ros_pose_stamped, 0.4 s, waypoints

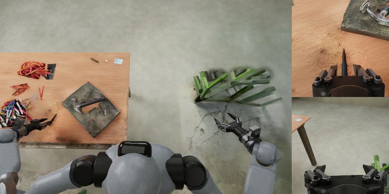R 286 -458 237, 74 30 -60, 36 -93 -3, 90. L 296 670 46, 52 -23 -82, -41 -91 0, 39. Camera 28 -38 1190, 37 2 -93, 1 -100 -2
right_pose: {position: {x: 0.2857, y: -0.4585, z: 0.2366}, orientation: {x: -0.880, y: -0.156, z: -0.438, w: 0.093}}
right_gripper: {position: 0.0898}
left_pose: {position: {x: 0.2964, y: 0.6705, z: 0.0460}, orientation: {x: 0.934, y: -0.198, z: 0.290, w: 0.064}}
left_gripper: {position: 0.0392}

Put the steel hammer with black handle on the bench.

left_pose: {position: {x: 0.3256, y: 0.6141, z: 0.0956}, orientation: {x: 0.906, y: -0.300, z: 0.285, w: 0.093}}
left_gripper: {position: 0.0542}
